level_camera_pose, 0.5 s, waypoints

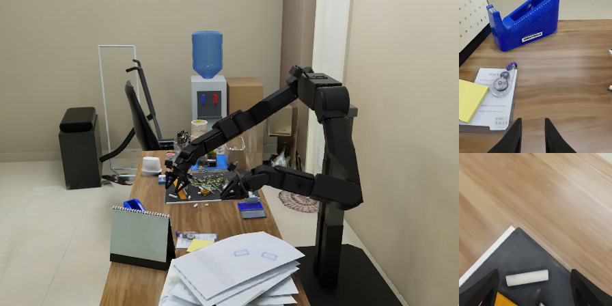R -255 779 1671, -43 77 -48, -75 -1 67, 62. L -23 689 1410, -86 50 -5, -6 -1 100, 20. Camera 824, 0 34 94, 100 0 0
R436695668457577452425499567062 L494672602414550495494499600020

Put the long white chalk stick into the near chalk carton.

R437702666458577453425499566064
